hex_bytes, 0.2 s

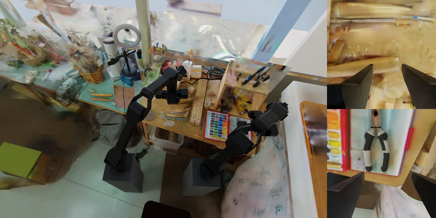R 462 868 356, -1 100 0, 100 1 -8, 69. L 54 901 594, 5 100 4, -100 4 3, 41. Camera 1039, 0 86 51, 100 0 0

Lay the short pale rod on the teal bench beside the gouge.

8008008008008008003249E85657ED820805A7E867
